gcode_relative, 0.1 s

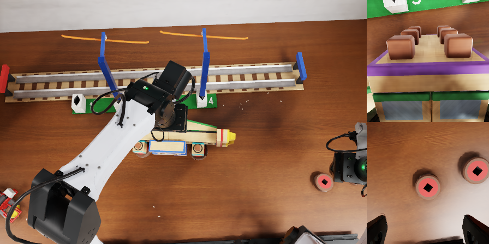R 182 -388 152, 20 -2 -98, -16 -99 -1, 68. L 332 51 148, 21 -9 -97, -12 -99 7, 64. Camera 29 22 899, 37 -1 -93, -4 -100 0

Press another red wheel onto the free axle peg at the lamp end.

T1 G91 G1 X0.0 Y0.0 Z0.0 A0.0 B0.0 C0.0 S68.7
T2 G91 G1 X-3.5 Y2.6 Z-9.2 A1.5 B2.0 C0.7 S23.1
